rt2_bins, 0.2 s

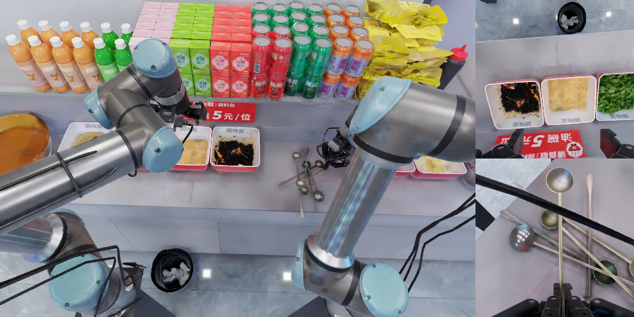R 504 -366 63, -18 23 -95, 79 61 0, 5. L 430 158 404, 33 -1 -94, 8 100 2, 87. Camera -132 1 1052, 56 -1 -83, 2 -100 3

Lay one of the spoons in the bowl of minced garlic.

0 127 124 136 125 129 120 255 129 121 123 128 130 128 121
